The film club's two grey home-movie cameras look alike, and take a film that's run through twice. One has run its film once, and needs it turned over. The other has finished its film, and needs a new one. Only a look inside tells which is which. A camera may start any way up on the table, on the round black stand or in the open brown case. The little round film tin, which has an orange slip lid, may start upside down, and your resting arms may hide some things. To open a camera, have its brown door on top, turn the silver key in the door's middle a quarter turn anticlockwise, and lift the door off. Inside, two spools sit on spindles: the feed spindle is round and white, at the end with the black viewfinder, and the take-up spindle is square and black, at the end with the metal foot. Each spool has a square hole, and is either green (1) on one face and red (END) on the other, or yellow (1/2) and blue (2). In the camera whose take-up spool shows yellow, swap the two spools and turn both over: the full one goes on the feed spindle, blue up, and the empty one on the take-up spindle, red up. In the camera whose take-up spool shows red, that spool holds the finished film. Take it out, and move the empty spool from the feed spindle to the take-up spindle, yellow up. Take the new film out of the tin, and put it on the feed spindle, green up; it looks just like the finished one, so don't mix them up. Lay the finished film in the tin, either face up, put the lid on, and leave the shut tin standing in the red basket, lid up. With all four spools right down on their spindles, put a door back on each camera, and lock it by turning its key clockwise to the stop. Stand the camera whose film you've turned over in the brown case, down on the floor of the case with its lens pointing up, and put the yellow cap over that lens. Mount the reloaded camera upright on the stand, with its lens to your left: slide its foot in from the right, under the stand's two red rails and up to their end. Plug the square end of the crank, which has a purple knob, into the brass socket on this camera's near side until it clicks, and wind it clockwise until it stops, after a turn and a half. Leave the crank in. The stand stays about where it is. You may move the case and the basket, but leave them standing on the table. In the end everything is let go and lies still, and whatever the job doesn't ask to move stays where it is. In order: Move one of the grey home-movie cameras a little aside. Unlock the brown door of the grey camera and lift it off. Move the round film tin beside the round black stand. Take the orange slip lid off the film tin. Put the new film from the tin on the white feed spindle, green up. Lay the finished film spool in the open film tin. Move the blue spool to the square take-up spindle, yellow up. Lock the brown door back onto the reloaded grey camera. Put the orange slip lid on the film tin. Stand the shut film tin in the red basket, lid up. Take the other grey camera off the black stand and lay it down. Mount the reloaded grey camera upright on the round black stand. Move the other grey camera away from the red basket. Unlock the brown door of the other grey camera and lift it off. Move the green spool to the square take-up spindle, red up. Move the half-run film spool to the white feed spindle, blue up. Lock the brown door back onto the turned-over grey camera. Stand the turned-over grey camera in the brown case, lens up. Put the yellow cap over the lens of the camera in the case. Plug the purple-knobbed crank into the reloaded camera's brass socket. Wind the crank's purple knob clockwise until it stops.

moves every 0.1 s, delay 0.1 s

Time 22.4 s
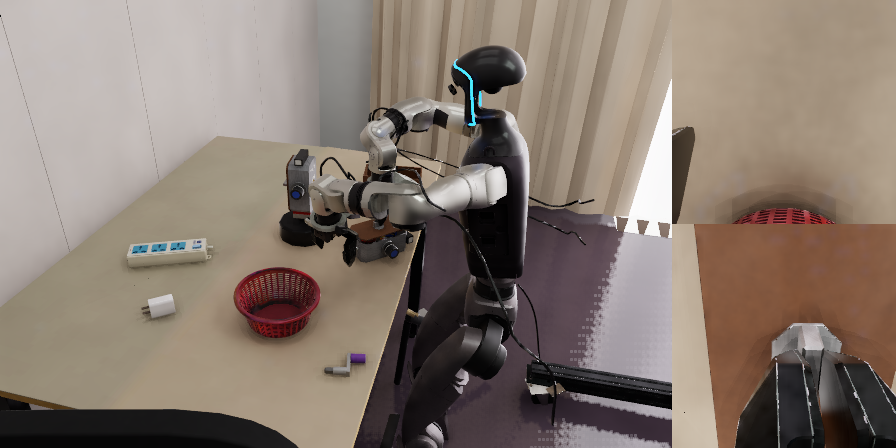C532 R525678531498600499547500412007e549619562 L499674491510597520570507429081e530622455

hold
hold
R504495515501505500493
R509491528501509500493
R510491531501510500493
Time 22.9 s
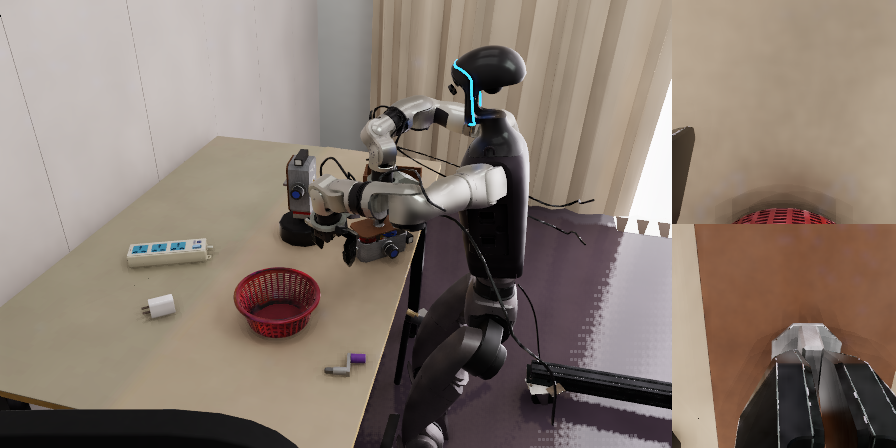C532 R526676537497600500542501409007e551618565 L499674491510597520570507429081e530622455

R513497528500509499494
R513500532500510499494
R512501531500510499494
R513505531500509498494
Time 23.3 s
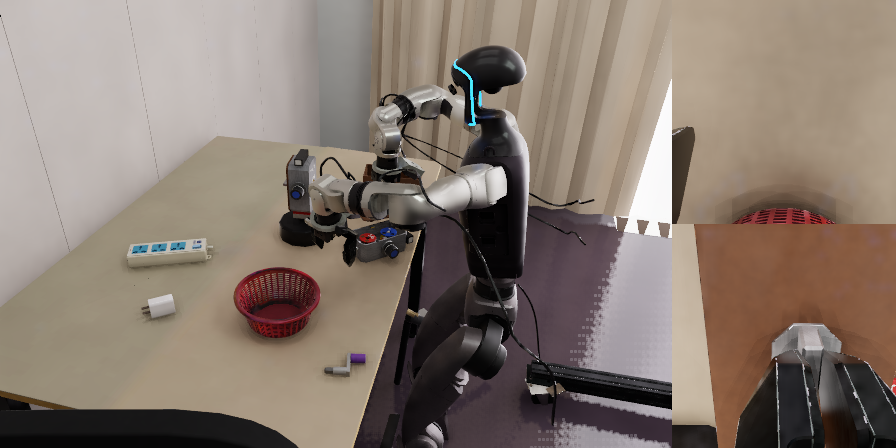C532 R530674549497600501529502404007e557616575 L499674491510597520570507429081e530622455

R513508533500510498494
R511509532500509499494
R510511531500508500494
R510514532500509500494
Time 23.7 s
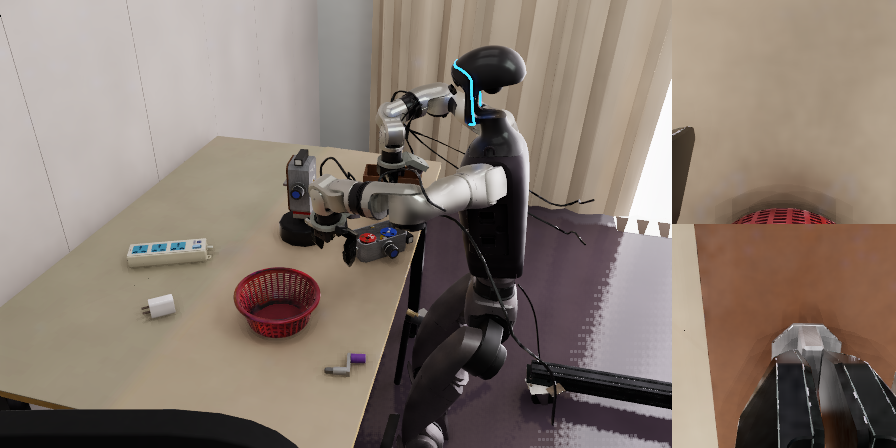C532 R534677560500600500517501401007e564618581 L499674491510597520570507429081e530622455

R509514530500508499494
R507515526500507499494
R505516524500507500494
R505516524500506500494
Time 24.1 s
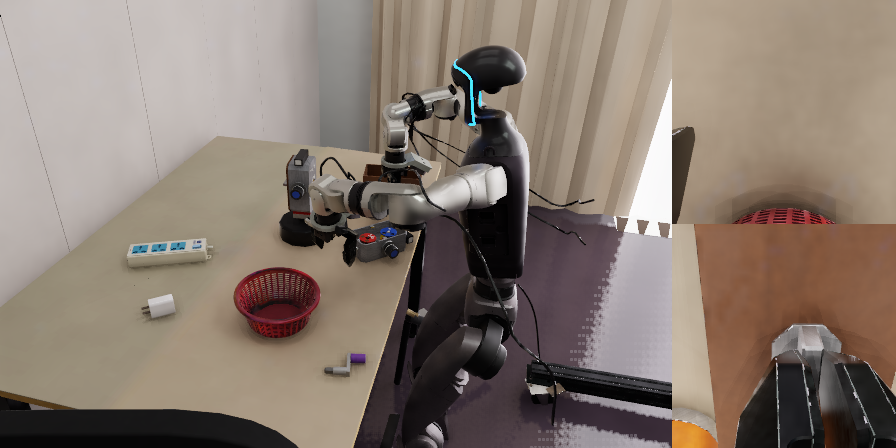C532 R537682570501600500506500400007e569621585 L499674491510597520570507429081e530622455

R504513519500505501494
R502509514
R501508507
R500510503
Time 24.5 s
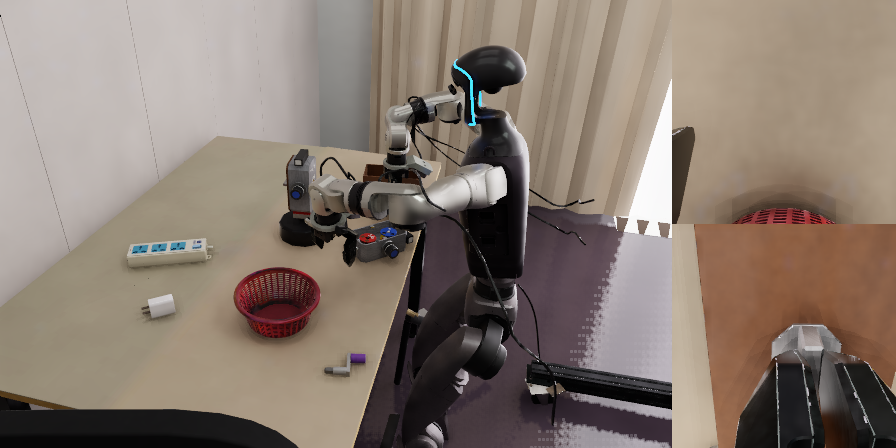C532 R538685574500600500501500400007e572624587 L499674491510597520570507429081e530622455

R500511501
R499511500
R499509499
R500510500
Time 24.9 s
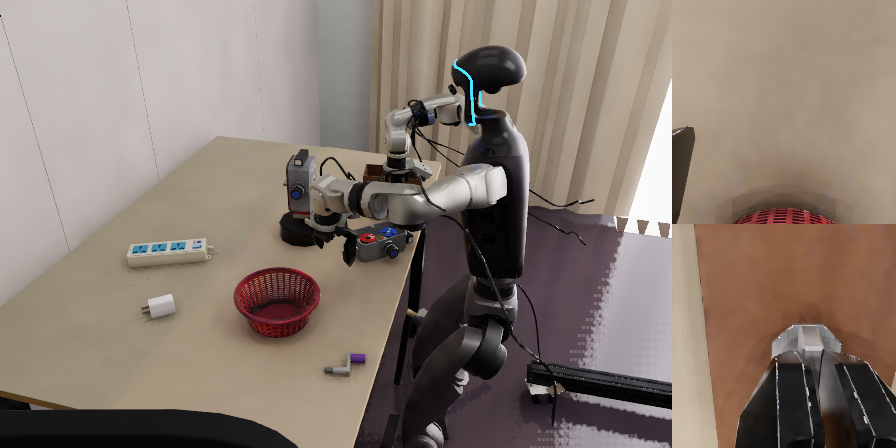C532 R538688575501600500501500400007e572625587 L499674491510597520570507429081e530622455

R500510500
R500510499
R500506499
R500504499
